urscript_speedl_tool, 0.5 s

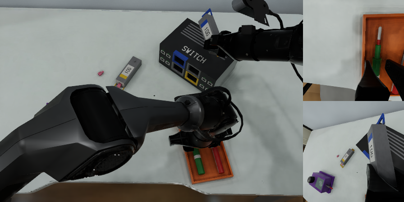R 149 514 427, -55 64 54, 82 53 21, 24. L 117 677 246, -2 100 8, 98 0 18, 31. Camera 707, 1 88 48, 100 -1 0

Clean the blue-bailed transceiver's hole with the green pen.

speedl(in_tool([-0.001, 0.000, 0.000, 0.00, 0.00, 0.00]), a=5) # right
rq_move(255) # right
speedl(in_tool([-0.002, -0.001, 0.016, 0.01, 0.00, -0.01]), a=5) # left
rq_move(173) # left
